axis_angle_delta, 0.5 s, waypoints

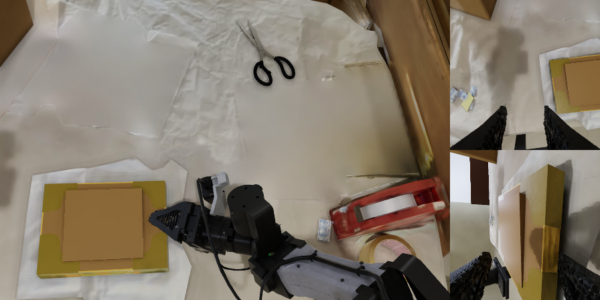R 242 -47 69, 33 83 -45, 1 -48 -88, 69. L 252 261 251, 45 -6 -89, -14 -99 0, 40. Camera 5 -12 857, 43 -18 -89, -8 -98 16

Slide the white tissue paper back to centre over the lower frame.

right position: -1.2 -4.6 1.6; rotation: -0.48 0.79 -0.39 9.7; gripper: 7.0
left position: 0.0 0.0 0.0; gripper: 4.0
